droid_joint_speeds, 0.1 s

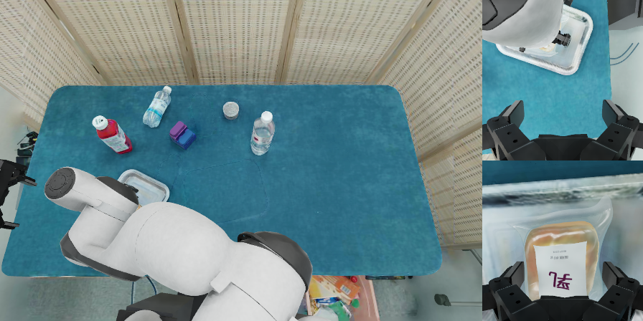R joints 46 52 21 -82 -22 130 141, 340 386 35, 0 0 -100, -92 39 0, 85. L joints 13 -31 24 -144 13 113 72, 294 494 303, -3 -3 -100, -100 -2 3, 85. Camera 243 -1 872, 35 5 -93, 13 -99 0

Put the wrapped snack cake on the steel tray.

[-0.06, -0.27, 0.10, -0.02, 0.07, -0.24, -0.03, 0.00, 0.00, 0.00, 0.00, 0.00, 0.00, 0.00, 0.00, 0.00]
